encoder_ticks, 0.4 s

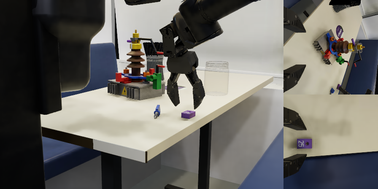R joints 44 -99 -15 -148 -131 9 -61, 284 -257 42, 26 0 -96, -4 -100 -1, 64. L joints -98 126 -98 -139 59 26 -46, 312 301 202, 47 -63 -61, -81 -59 0, 84. Camera -680 -699 297, 83 53 -21, 54 -84 0
2547,926,1879,366,556,2148,1352,64,933,3479,931,470,2715,2345,1529,84

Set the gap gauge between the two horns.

2633,852,1867,400,575,2074,1403,46,933,3480,931,470,2715,2345,1529,85
